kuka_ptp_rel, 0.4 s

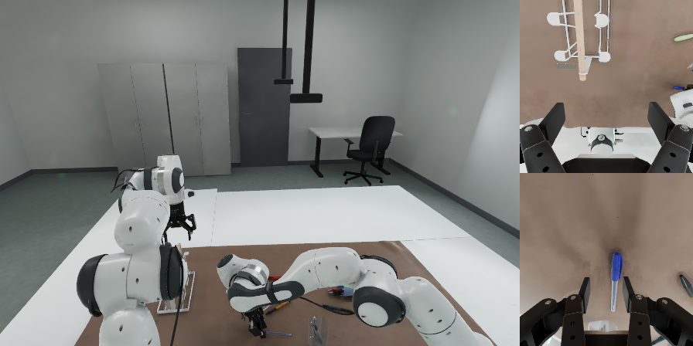R joints 56 43 2 -74 -9 94 -18, 346 110 25, -11 -39 -91, 98 -18 -4, 42. L joints -4 -2 3 -93 -2 84 0, 513 436 337, -15 -3 -99, 5 -100 3, 88. Camera -411 180 976, 93 -7 -36, -7 -100 0

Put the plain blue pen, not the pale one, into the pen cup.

R: PTP_REL {A1 -0.10, A2 0.46, A3 0.04, A4 0.13, A5 0.14, A6 0.23, A7 0.06}
L: GRIP(88.0)
